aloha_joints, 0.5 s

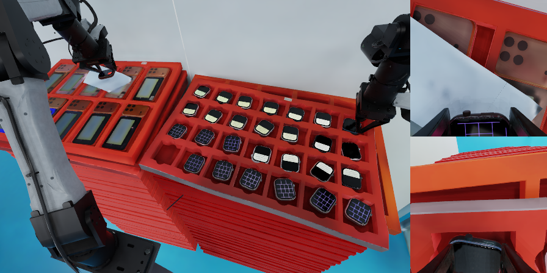R joints 14 139 109 -61 0 111, 444 -199 -11, -1 0 -100, -99 13 1, 39. L joints 29 130 114 -53 4 10, 470 556 97, 35 12 -93, 32 -95 0, 48. Camera -19 30 465, 57 27 -77, 27 -95 -14
[0.504, 2.271, 1.998, -0.921, 0.068, 0.170, 0.49, 0.241, 2.425, 1.899, -1.058, -0.002, 1.944, 0.40]

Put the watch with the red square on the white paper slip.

[0.501, 2.306, 1.962, -0.882, 0.068, 0.163, 0.39, 0.236, 2.420, 1.887, -1.052, -0.004, 1.941, 0.40]
